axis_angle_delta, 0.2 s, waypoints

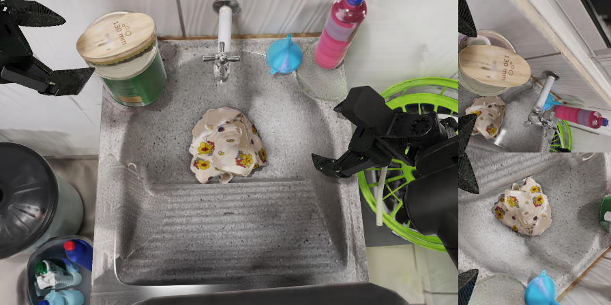R 406 -167 41, 35 49 -80, 87 -48 8, 95. L 498 223 219, 38 -60 -70, -85 -53 -2, 95. Camera 153 11 822, 27 -1 -96, -2 -100 0

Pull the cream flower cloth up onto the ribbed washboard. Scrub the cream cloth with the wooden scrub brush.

right position: 0.8 1.5 -2.0; rotation: -0.39 0.21 0.90 6.0
left position: 2.1 -0.2 0.3; rotation: 0.11 0.15 -0.98 6.0
